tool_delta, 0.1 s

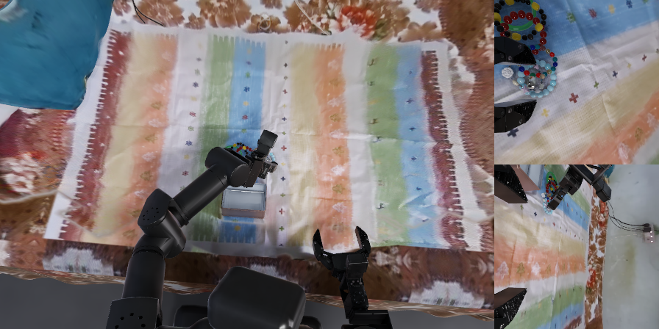R 286 1159 294, -6 30 95, 100 -3 8, 82. L 91 1307 556, 25 84 49, 89 0 -46, 20. Camera 1357, 2 92 38, 100 -2 0

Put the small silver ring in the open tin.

L513500468502500498480
